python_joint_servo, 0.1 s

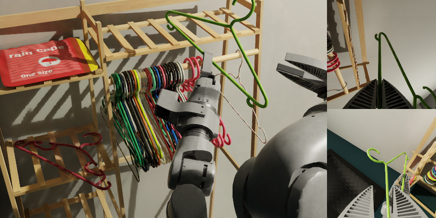R joints -140 -1 41 -159 94 -38 42, 277 -137 417, 73 61 32, 54 -22 -81, 37. L joints 94 21 7 -143 -108 22 7, 441 -46 397, 66 -69 29, -31 10 95, 8. Camera -220 573 824, 68 -50 -54, -59 -81 0
right.servo_j([-2.450, -0.012, 0.723, -2.770, 1.632, -0.663, 0.741])
right.gripper.move(0.037)
left.servo_j([1.634, 0.365, 0.128, -2.502, -1.887, 0.389, 0.116])
left.gripper.move(0.008)

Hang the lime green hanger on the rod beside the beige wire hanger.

right.gripper.move(0.038)
left.servo_j([1.593, 0.488, 0.290, -2.509, -1.917, 0.338, 0.084])
left.gripper.move(0.000)
